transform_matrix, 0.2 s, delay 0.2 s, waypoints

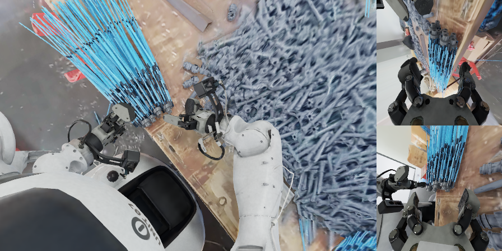R 308 178 69, -42 83 -36, 70 4 -71, 102. L 188 244 80, 84 13 -52, -51 -8 -85, 92. Camera 224 15 906, 10 13 -99, 78 -63 0
right matrix: 0.580 0.699 -0.418 0.308 0.553 0.039 0.832 0.178 0.598 -0.714 -0.364 0.069; gripper: 0.102
left matrix: 0.148 -0.514 0.845 0.188 -0.989 -0.079 0.125 0.244 0.003 -0.854 -0.520 0.080; gripper: 0.092

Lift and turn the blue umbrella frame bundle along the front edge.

right matrix: 0.577 0.704 -0.414 0.327 0.552 0.037 0.833 0.143 0.602 -0.710 -0.367 0.119; gripper: 0.120
left matrix: 0.146 -0.528 0.836 0.156 -0.989 -0.083 0.121 0.251 0.005 -0.845 -0.535 0.114; gripper: 0.120
